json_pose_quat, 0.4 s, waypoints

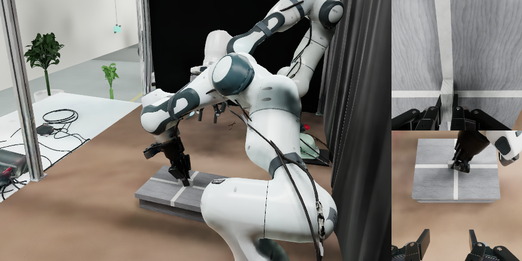R 304 -206 252, 3 36 -93, 100 -9 0, 59. L 326 9 84, -38 4 -92, -11 -99 0, 15. Camera -39 1166 758, 26 -90 -36, -96 -27 0
{"right": {"position": [0.304, -0.206, 0.252], "rotation": [0.124, -0.726, -0.663, -0.133], "gripper": 0.059}, "left": {"position": [0.326, 0.009, 0.084], "rotation": [0.010, -0.979, 0.053, 0.197], "gripper": 0.015}}

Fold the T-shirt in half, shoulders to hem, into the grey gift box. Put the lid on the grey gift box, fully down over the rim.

{"right": {"gripper": 0.060}, "left": {"position": [0.329, -0.001, 0.081], "rotation": [0.009, -0.979, 0.050, 0.195], "gripper": 0.000}}
